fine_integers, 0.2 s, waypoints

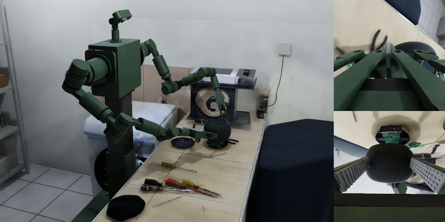R 560 75 104, 37 86 -35, -92 38 -6, 85. L 622 229 118, 38 -34 -86, 23 -86 44, 0. Camera 951 -1736 920, -32 88 -34, 94 35 0
55953,7481,10411,-11454,16332,7304,8520,62182,22858,11765,26507,4417,4623,0

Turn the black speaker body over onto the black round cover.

56041,7878,10306,-11338,16496,7553,8520,62162,22858,11527,26470,4388,4570,0
